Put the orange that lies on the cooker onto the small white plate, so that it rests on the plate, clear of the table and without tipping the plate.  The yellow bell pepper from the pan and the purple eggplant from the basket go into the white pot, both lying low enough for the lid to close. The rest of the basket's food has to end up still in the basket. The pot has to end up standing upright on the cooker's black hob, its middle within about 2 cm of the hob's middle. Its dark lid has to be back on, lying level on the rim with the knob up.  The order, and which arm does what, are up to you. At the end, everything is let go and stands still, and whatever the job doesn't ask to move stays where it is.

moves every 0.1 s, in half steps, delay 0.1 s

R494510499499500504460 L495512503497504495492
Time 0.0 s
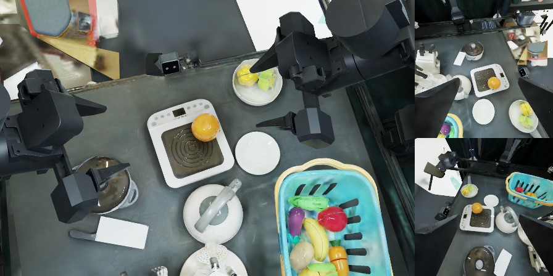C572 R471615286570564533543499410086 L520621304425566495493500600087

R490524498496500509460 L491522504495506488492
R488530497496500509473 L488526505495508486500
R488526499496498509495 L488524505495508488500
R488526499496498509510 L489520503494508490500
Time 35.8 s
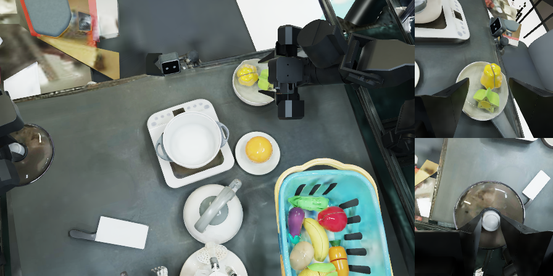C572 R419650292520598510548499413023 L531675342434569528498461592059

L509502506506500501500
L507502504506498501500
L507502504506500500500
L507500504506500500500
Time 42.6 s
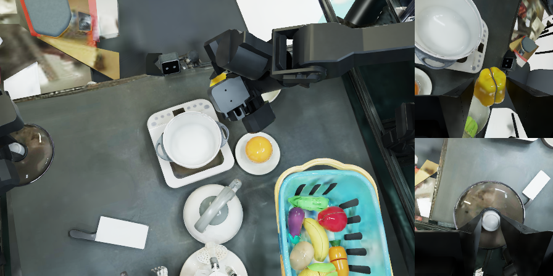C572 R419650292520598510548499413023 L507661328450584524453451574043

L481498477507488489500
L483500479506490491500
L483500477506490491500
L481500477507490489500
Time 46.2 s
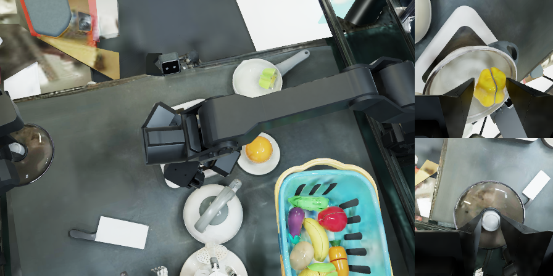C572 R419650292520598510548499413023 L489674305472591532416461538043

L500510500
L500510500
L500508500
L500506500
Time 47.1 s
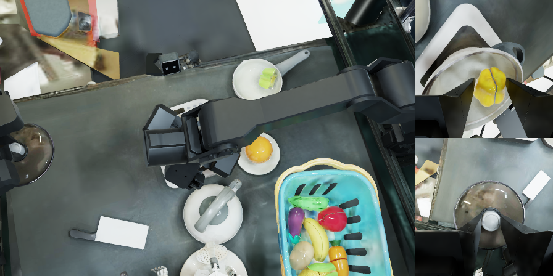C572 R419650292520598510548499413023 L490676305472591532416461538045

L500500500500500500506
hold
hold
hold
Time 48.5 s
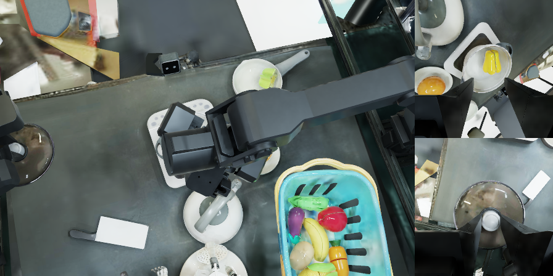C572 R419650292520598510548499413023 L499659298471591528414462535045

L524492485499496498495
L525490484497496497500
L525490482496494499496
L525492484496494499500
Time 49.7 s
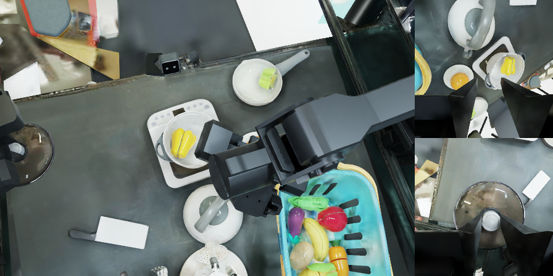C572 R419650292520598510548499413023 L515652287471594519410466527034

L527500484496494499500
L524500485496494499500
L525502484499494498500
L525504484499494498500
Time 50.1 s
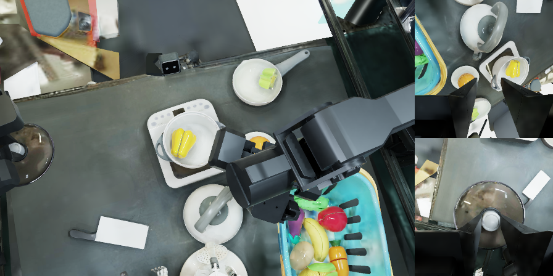C572 R419650292520598510548499413023 L520652284471594516408467524034

L525504482498494500500
L525504484499494498500
L525504484497494497500
L525504484497492497500
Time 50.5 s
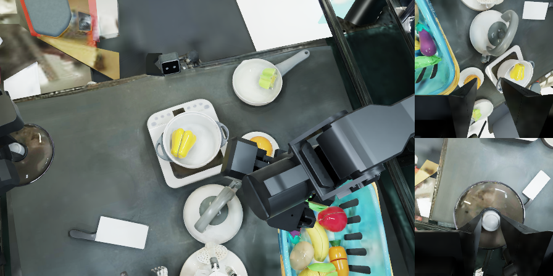C572 R419650292520598510548499413023 L525652281471595514407468520034

L527504482496492499500
L525504484498492500500
L525506484498494500500
L525506484497494497500
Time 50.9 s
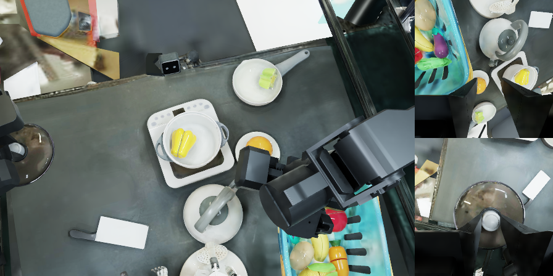C572 R419650292520598510548499413023 L530653278471595510406470516034

L525506484497492497500
L525508482497492497500
L527508484499492498500
L525508484498492500500
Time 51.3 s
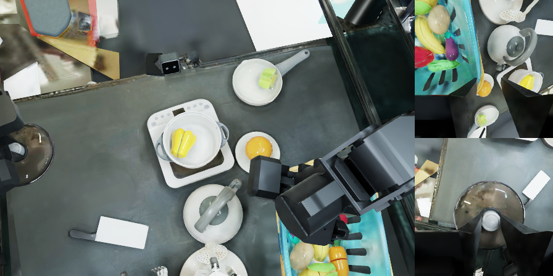C572 R419650292520598510548499413023 L535654274472596507405471512034

L522506485498492500500
L520506486499494498500
L517506490
L515506489498496500500
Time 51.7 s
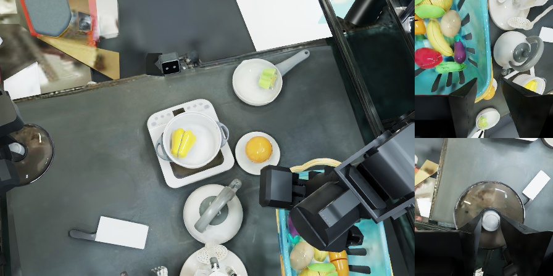C572 R419650292520598510548499413023 L539655272472596505404472508034

L515506491498496500500
L515506491498494500500
L512504493
L512504493499496498500
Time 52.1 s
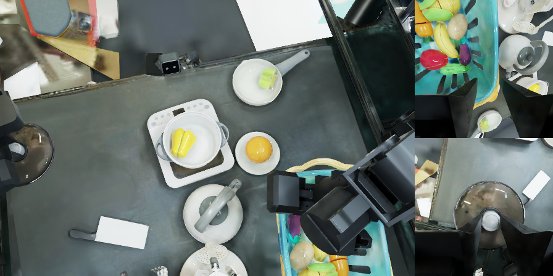C572 R419650292520598510548499413023 L542656270472596504404472505034

L510502494
L510504494
L509504496498498500500
L507504496
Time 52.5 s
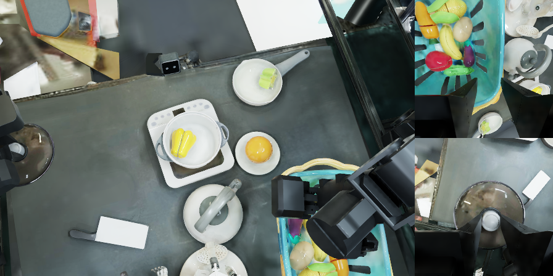C572 R419650292520598510548499413023 L544657269473596502404473503034

L507504496500498500500
L508504494500496498500
L508504494
L508502494
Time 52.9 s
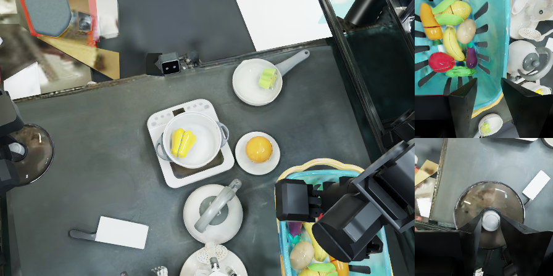C572 R419650292520598510548499413023 L545657268473596502404473502035

L507504496498498500500
L507502496
L507504496500496500500
L507502496
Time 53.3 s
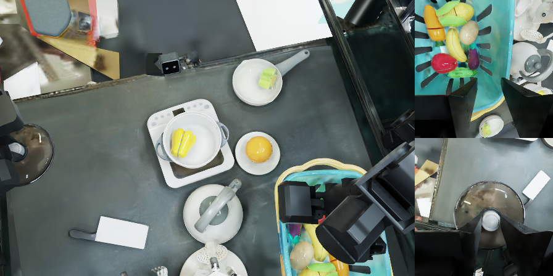C572 R419650292520598510548499413023 L547658267474596501404474500034

L504502499
hold
hold
hold
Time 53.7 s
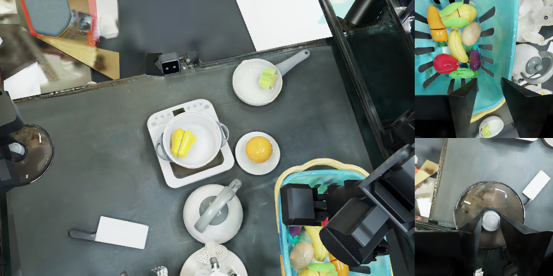C572 R419650292520598510548499413023 L548658266474596500404474499035

hold
L502512500498498500495
L501524502499496498495
L501530504
L501528504500498500500
L501530504
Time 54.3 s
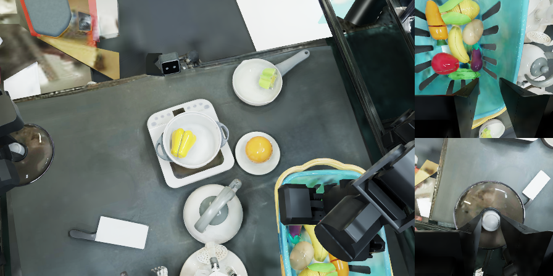C572 R419650292520598510548499413023 L548662267475597499403475498029

L501530504502498500500
L501530502502496500500
L501524502
L500524500
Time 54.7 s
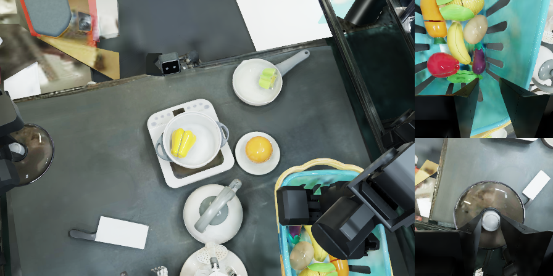C572 R419650292520598510548499413023 L548668268474597499403474496029

L500526500
L500526500
L500524502
L500522502
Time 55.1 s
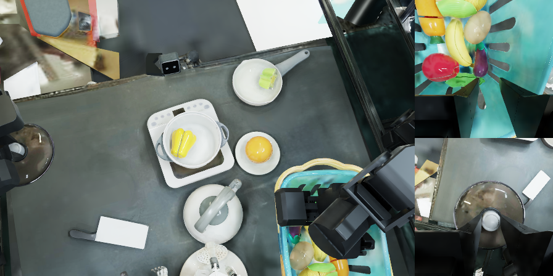C572 R419650292520598510548499413023 L548672268474597499404474496029

L500522502
L500514500
L500514500
L500516500
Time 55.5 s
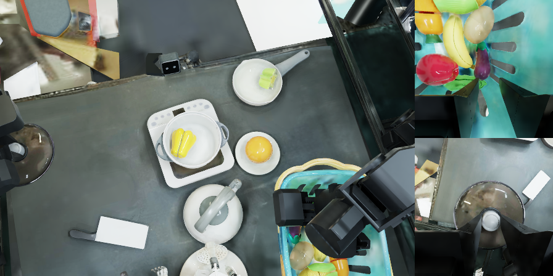C572 R419650292520598510548499413023 L548676268474597499404474496029

L500516500
L500514500
L502512500
L502510500
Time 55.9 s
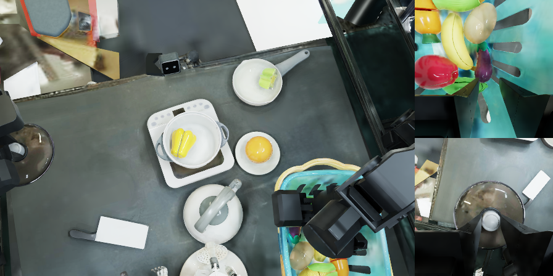C572 R419650292520598510548499413023 L548679268474597499404474496029

L500510500
L500510500
L500510500
L500510500
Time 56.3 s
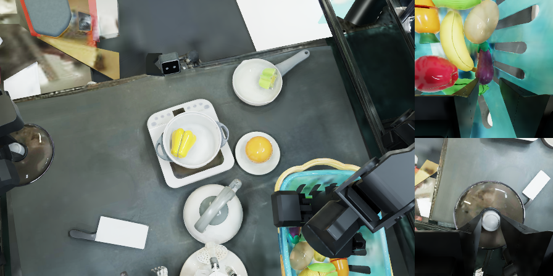C572 R419650292520598510548499413023 L548680268474597499404474496029

L500510500
L502510500
L502510500
L502512500
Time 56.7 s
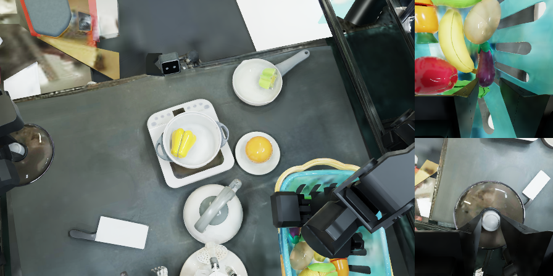C572 R419650292520598510548499413023 L548682268474596499404474496029

L500510500
L502508500
L501504502
L501504502
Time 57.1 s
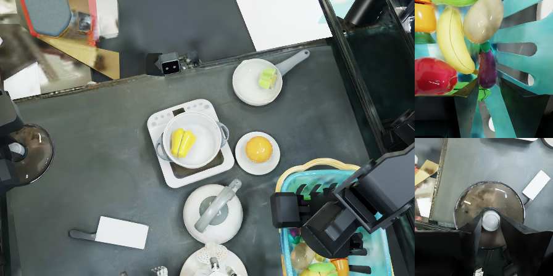C572 R419650292520598510548499413023 L548683268474596499404473496029

hold
L501504502
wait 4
L500504500
L500504500
L500506500
L500508500
L498508500
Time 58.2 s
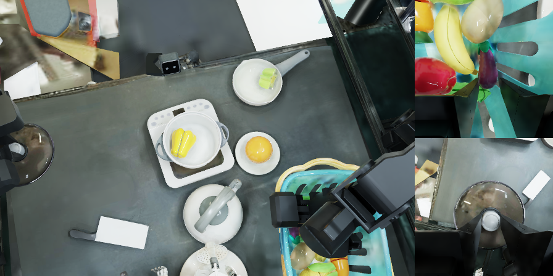C572 R419650292520598510548499413023 L548684268473596499404473496029

L502512500
L502510500
L503512503
L501510502
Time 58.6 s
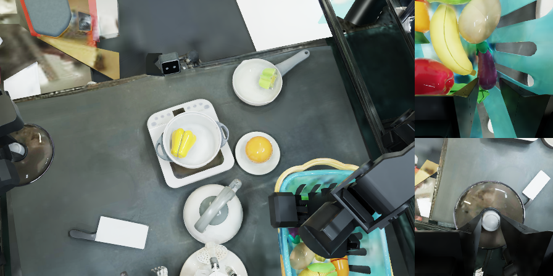C572 R419650292520598510548499413023 L547684268472596499404472496030

L504508501
L504508501501498496495
L504508501501498496495
L504508501500500498495
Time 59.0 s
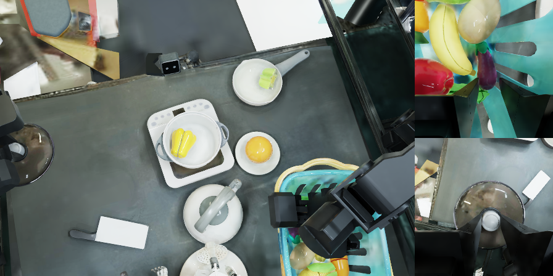C572 R419650292520598510548499413023 L547684268472596499404472496029

L504504499499500498495
L506504501501500496495
L502506500500500498495
L502506500500500498508
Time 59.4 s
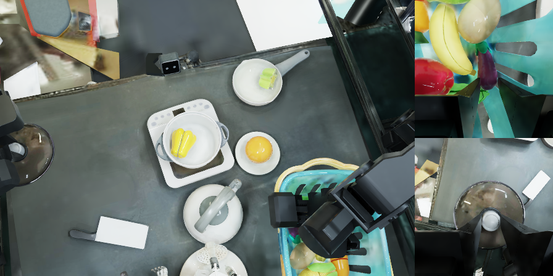C572 R419650292520598510548499413023 L547684268472596499404472496026

L504506501
L504506501
L504506501
L504506501
L504506501
L504506501
L504506501
L504506501
L504506501
L504498501
L504490501
L503484503505500497500
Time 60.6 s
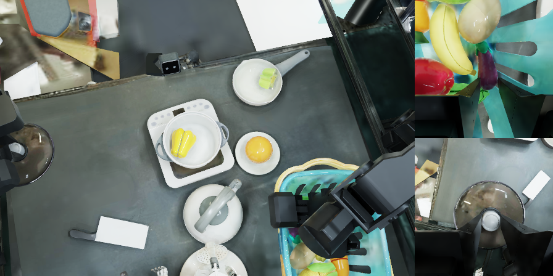C572 R419650292520598510548499413023 L547684268473596499404473496025

L500480506508500500500
L498476508510500501500
L497474505512500503500
L497468505510500502500
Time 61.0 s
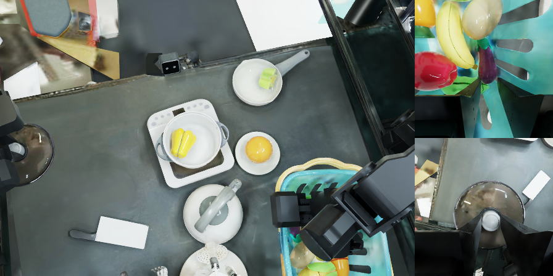C572 R419650292520598510548499413023 L548681269475597504403475494024

L499464504506500501500
L498476501
L498490500
L498498500
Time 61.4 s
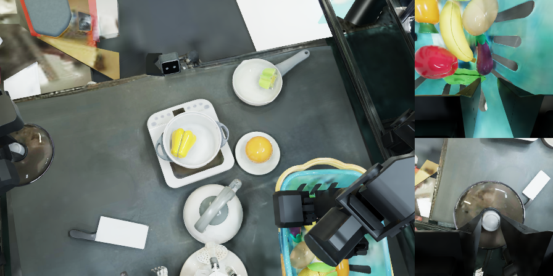C572 R419650292520598510548499413023 L548676270475596509403475492024

L499498498500500502495
L499496498500500502495
L497496497500500502495
L498498500500500500495
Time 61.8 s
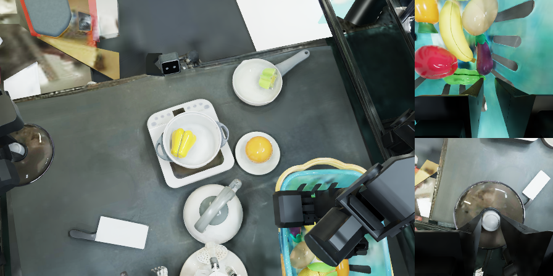C572 R419650292520598510548499413023 L548676270474596509403475492016

L498498500500500500495
L499498498500500500495
L500500500500500500495
L500500500500500500495
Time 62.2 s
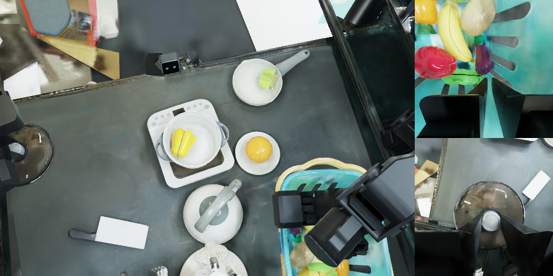C572 R419650292520598510548499413023 L548676270474596509404474492006

hold
hold
hold
L501506496496500501531
L502510492491500502531
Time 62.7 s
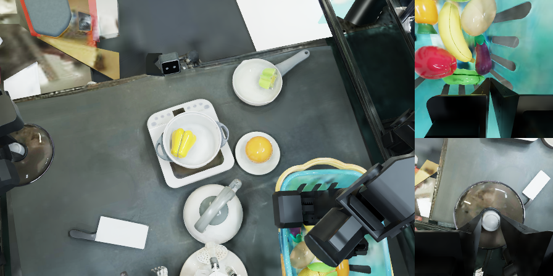C572 R419650292520598510548499413023 L548676270474596509404474492004

L502512490489500501522
L501506494492500500500
L501506496
L501506494496500501500
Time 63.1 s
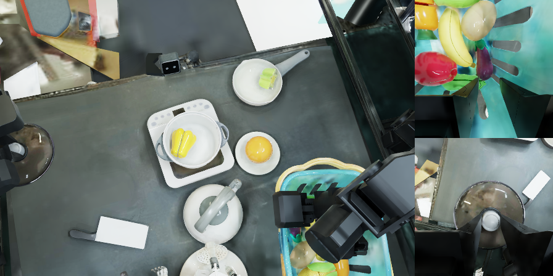C572 R419650292520598510548499413023 L548678269473596504404473494030

L501510494494500500500
L501510496494500500500
L501504496
L500506498
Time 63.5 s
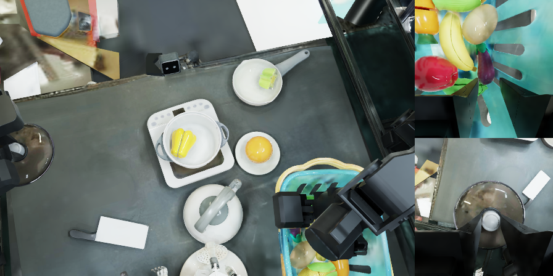C572 R419650292520598510548499413023 L548679268473596500404473495030

L500508500
L500508498
L500508498498500501500
L500506498
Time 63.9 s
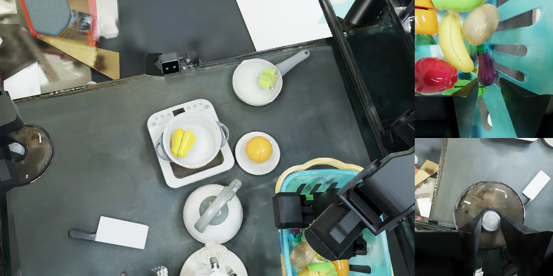C572 R419650292520598510548499413023 L548681267473596500404473495030

L500508500
L500508500
L500508500
L500510500
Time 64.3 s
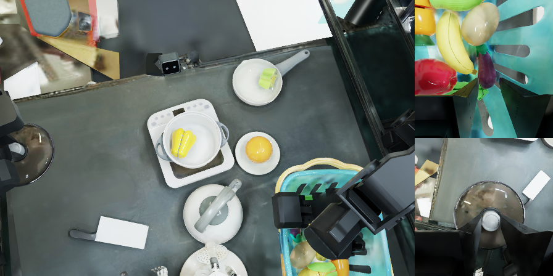C572 R419650292520598510548499413023 L548682267472596499404472496030

L500506500
hold
hold
hold
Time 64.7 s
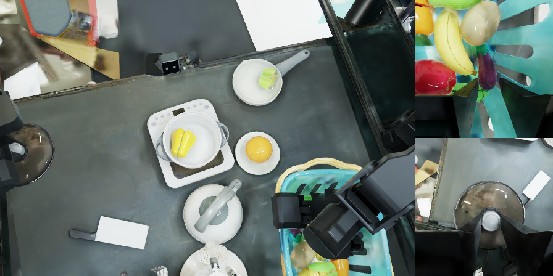C572 R419650292520598510548499413023 L548683267472596499404472496030

L502500499500500498500
L504502499501500494500
L500504500
L500504500
L498504500
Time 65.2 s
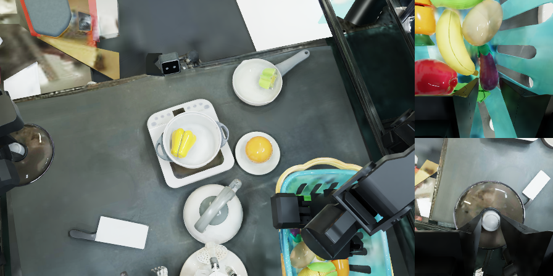C572 R419650292520598510548499413023 L549683267474597499404474496030

L498506500
L498506500
L498508500
L500510500
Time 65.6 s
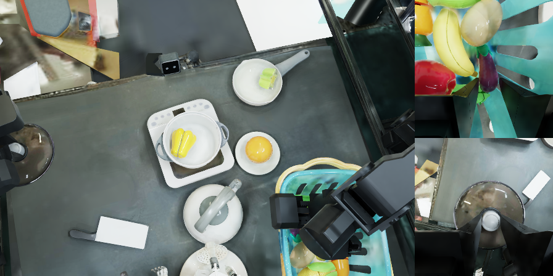C572 R419650292520598510548499413023 L548684267474596499404474496030

L502510500
L504508501
L504506501
L504506501500500498495
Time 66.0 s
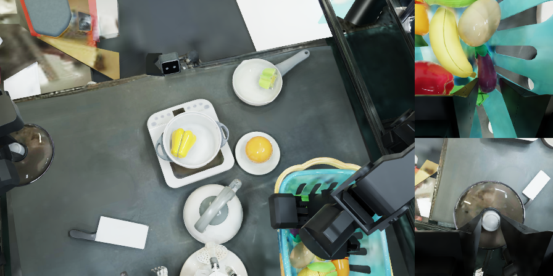C572 R419650292520598510548499413023 L547684267472596499404472496030

L504506501500500498495
L504508501500500498495
L503508503501500496495
L503506503501500496495
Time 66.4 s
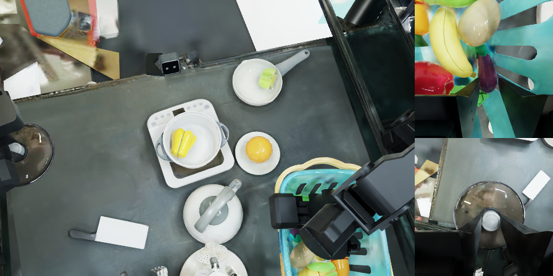C572 R419650292520598510548499413023 L547684267472596499404472496027

L504506501501500496495
L504506499500498498508
L504506501
L504506501
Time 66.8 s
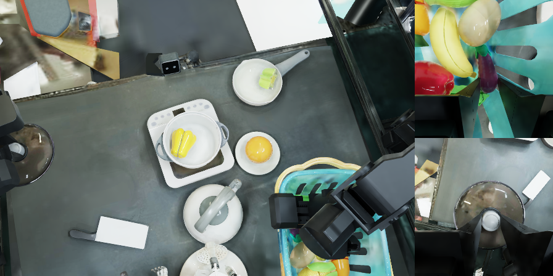C572 R419650292520598510548499413023 L547684267472596499404472496025

L504508501
L504508501
L504508501
L504506501
L504506501
L502506500
L504508501
L504506501501500496514
L503506503503500497505
L502506500
